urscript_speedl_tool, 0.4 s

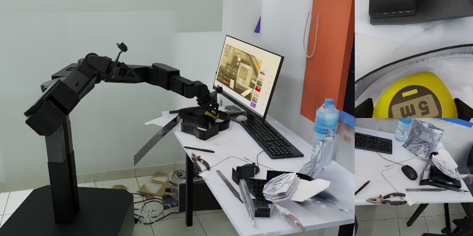R -155 363 1436, 93 35 -8, 4 -31 -95, 99. L 181 675 1944, 40 86 31, 46 10 -88, 71. Camera 725, 0 34 94, 100 0 0

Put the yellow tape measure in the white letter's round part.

speedl(in_tool([0.000, 0.000, 0.000, 0.00, 0.00, 0.00]), a=5) # right
rq_move(2) # right
speedl(in_tool([0.000, 0.000, 0.000, 0.00, 0.00, 0.00]), a=5) # left
rq_move(179) # left
